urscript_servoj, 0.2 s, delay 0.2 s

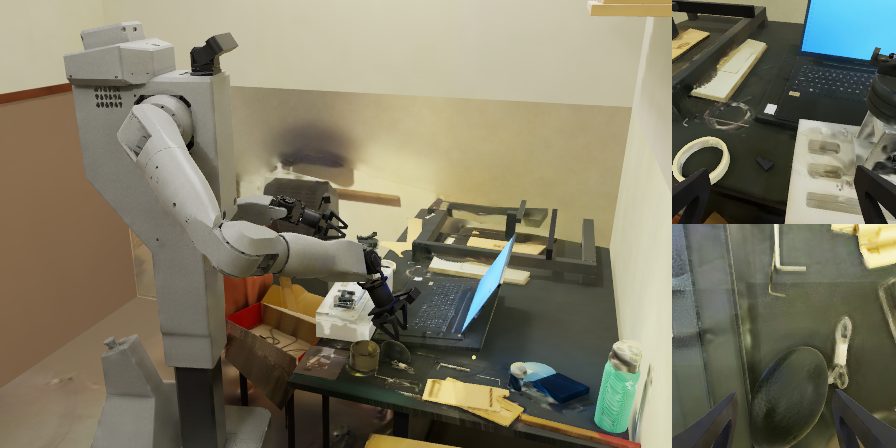R joints -54 -42 86 87 -121 -4 -59, 642 -197 78, 47 -14 -87, -38 -92 -6, 59. L joints -30 3 3 -127 3 26 1, 453 238 201, 94 -1 -34, -1 -100 0, 89. Camera 608 -1698 933, -9 94 -34, 100 9 0
servoj([-0.9497, -0.7387, 1.4946, 1.5228, -2.1085, -0.0736, -1.0360]) # right
rq_move(89) # right
servoj([-0.5274, 0.0496, 0.0459, -2.2080, 0.0593, 0.4549, 0.0115]) # left
rq_move(2) # left

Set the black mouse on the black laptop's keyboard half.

servoj([-0.9454, -0.7416, 1.4854, 1.5128, -2.1463, -0.0775, -1.0213]) # right
rq_move(88) # right
servoj([-0.5268, 0.0506, 0.0483, -2.2121, 0.0609, 0.4597, 0.0128]) # left
